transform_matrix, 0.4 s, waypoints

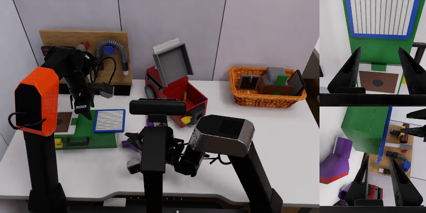R 236 101 81, 52 83 -17, -2 21 98, 29. L 301 250 136, 11 -14 -98, -99 -6 -10, 56. Camera -385 -19 859, 70 2 -71, 3 -100 0
right matrix: -0.851 -0.019 0.524 0.236 0.509 0.212 0.834 0.101 -0.127 0.977 -0.171 0.081; gripper: 0.029
left matrix: 0.049 -0.993 0.107 0.301 -0.989 -0.063 -0.136 0.250 0.142 -0.099 -0.985 0.136; gripper: 0.056

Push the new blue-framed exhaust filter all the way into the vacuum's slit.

right matrix: -0.852 -0.015 0.523 0.260 0.509 0.201 0.837 0.142 -0.118 0.979 -0.164 0.085; gripper: 0.030
left matrix: 0.054 -0.993 0.109 0.301 -0.988 -0.069 -0.136 0.252 0.142 -0.100 -0.985 0.136
